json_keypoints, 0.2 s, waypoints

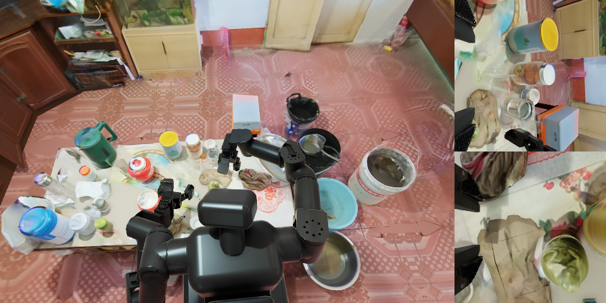R 494 -34 76, -2 0 -100, 36 93 0, 45. L 368 211 223, 80 -16 -58, -19 -98 1, 82. Camera -123 16 1335, 50 -3 -87, -10 -100 -2
{"right": {"points": [496.1, -34.0, 196.4, 481.9, -64.1, 76.6, 505.7, -3.4, 76.3]}, "left": {"points": [271.9, 230.1, 292.1, 358.1, 160.7, 223.0, 377.4, 261.2, 222.0]}}

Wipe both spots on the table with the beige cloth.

{"right": {"points": [509.5, -91.2, 192.1, 500.8, -110.5, 72.0, 515.8, -70.4, 72.1]}}
